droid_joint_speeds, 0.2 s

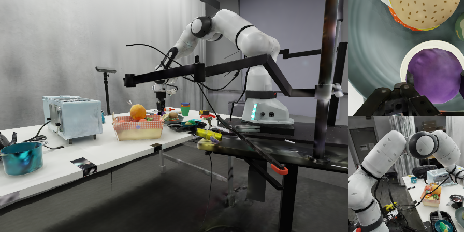R joints -19 51 1 -89 -1 142 -30, 655 -221 64, 0 -1 -100, -22 98 -1, 52. Camera -40 1002 310, 43 -89 -19, -90 -43 0

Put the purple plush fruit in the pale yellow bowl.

[-0.01, 0.04, 0.01, 0.04, 0.00, -0.01, -0.01, 0.09]
